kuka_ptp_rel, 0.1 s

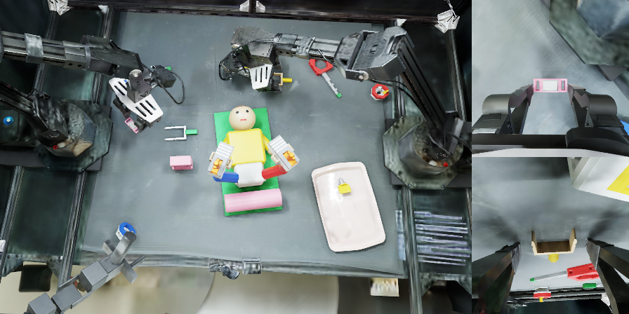R joints -23 47 -25 -12 95 -19, 205 -84 13, 3 -50 -86, 100 0 3, 62. L joints 20 -11 50 -7 63 -25, 35 300 50, -20 19 -96, 66 75 1, 46. Camera -292 25 909, 28 0 -96, 5 -100 1

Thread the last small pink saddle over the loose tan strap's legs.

R: PTP_REL {A1 0.14, A2 0.58, A3 -2.56, A4 0.08, A5 2.11, A6 -0.28}
R: GRIP(63.4)
L: GRIP(0.3)
